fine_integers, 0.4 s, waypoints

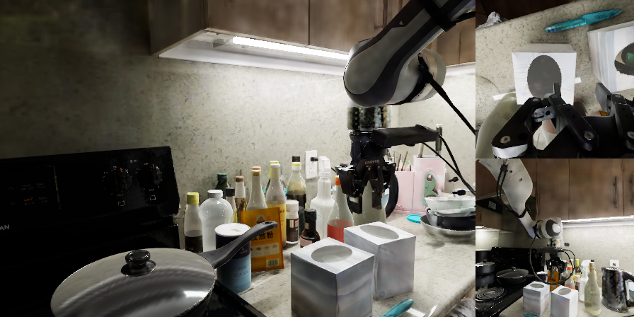R 507 -110 200, 1 -4 -100, 22 97 -4, 51. Camera 140 489 396, 81 -57 -13, -58 -82 -3
50731,-11047,19975,3484,31100,-641,5126

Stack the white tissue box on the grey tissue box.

51919,-12181,16396,3625,31276,-561,5123
